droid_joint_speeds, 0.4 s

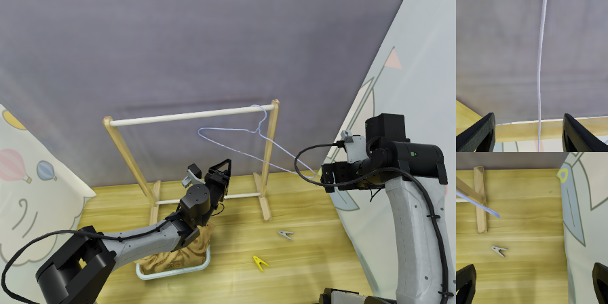R joints -12 77 97 -85 -5 -11, 271 -354 308, 44 0 -90, -1 -100 0, 98. L joints -50 105 58 44 -21 -85, 390 -56 232, 88 -48 -5, -1 -12 99, 56. Camera -46 -44 839, 64 -3 -77, -8 -100 -3

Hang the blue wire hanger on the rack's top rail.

[0.00, 0.00, 0.00, 0.00, 0.00, 0.00, 0.00, 0.00, 0.12, 0.12, 0.03, -0.01, -0.03, 0.43]
